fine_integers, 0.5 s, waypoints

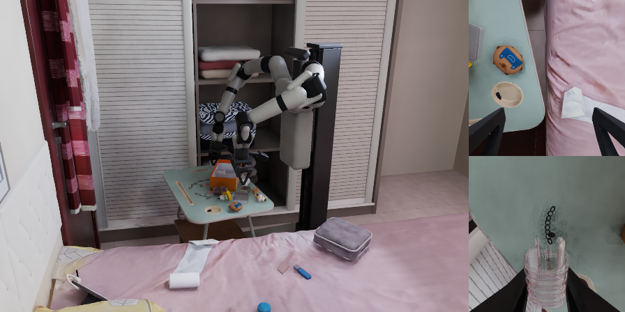R 285 -354 32, 9 -14 -99, 38 92 -9, 32. L 356 238 183, 1 0 -100, 14 99 0, 79. Camera 927 1695 851, -33 -88 -34, -94 35 0
28519,-35404,3186,5764,29691,-1798,3156,35630,23770,18308,2276,31265,3,7910

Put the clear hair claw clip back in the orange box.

28173,-34206,9633,6011,29664,-1818,0,35648,23773,18331,2250,31256,7,7988
